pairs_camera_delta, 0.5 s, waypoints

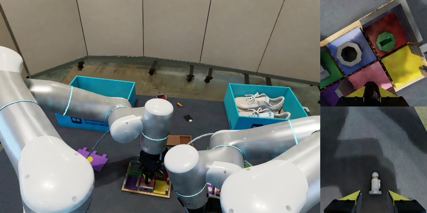R 162 436 800, 33 77 54, -28 63 -73, 36. L -55 310 939, -12 81 58, 78 44 -45, 16. Camera 911, 4 -75 -66

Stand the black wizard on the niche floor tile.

R: position x=+0 y=+0 z=+0 rotation rx=+0.0 ry=+0.1 rz=+0.0 grip=+1 | L: position x=-1 y=+11 z=+11 rotation rx=-0.1 ry=-0.1 rz=+0.2 grip=-14
